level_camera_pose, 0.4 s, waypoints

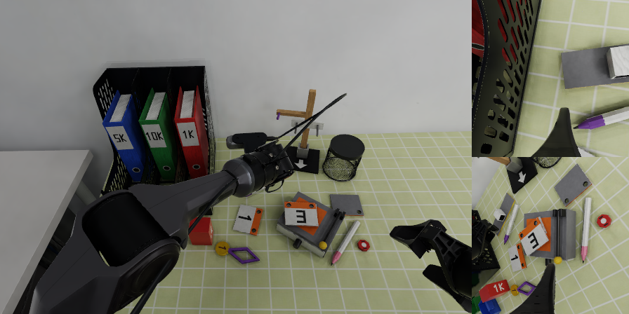R 266 425 167, -23 74 63, 65 60 -47, 83. L 2 526 400, -19 85 49, 98 12 17, 55. Camera 591, -3 74 67, 100 5 0
R567606292477574563565560453083 L501632350481585549598512517055

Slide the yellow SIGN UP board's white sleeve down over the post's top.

R567606292477574563565560453082 L508633358481571568596501527040
